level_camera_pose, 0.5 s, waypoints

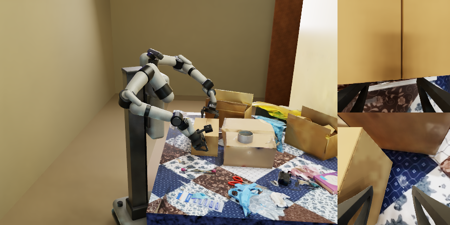R 204 794 1626, 65 71 27, 9 28 -96, 59. L 251 782 1960, -30 87 -39, -95 -26 15, 70. Base. Camera 878, 0 34 94, 100 0 0
R551698656565571527509528404059 L563695740470587461405474515070 B500500500

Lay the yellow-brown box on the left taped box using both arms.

R552698661564571529509530405060 L563696737469587462405473516070
